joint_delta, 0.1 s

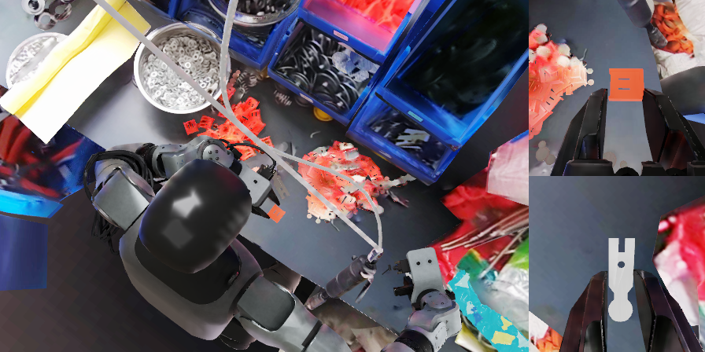R joints -2 -91 22 8 46 9 47, 198 -332 66, 26 27 -93, 71 -70 -1, 17. L joints -23 32 -34 -51 -1 62 -56, 141 -37 108, -3 -82 -57, -100 4 1, 25. Camera 34 -104 1324, 12 9 -99, 60 -80 0

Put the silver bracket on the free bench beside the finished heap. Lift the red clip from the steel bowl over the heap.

R334573546469459736475493 L402426381539522572523493
